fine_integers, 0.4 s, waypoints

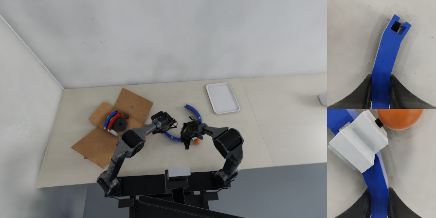R 245 -122 29, 1 18 -98, -100 5 0, 18. L 322 0 26, 12 6 -99, 46 -89 0, 18. Camera -99 27 1070, 49 -3 -87, -7 -100 0
24534,-12205,2863,-20733,21753,1842,1796,32191,42,2589,-30132,-7333,-2025,1783

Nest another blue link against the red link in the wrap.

24517,-12298,2771,-20837,21732,1857,16,32294,-90,6461,-30179,-7387,-2069,0
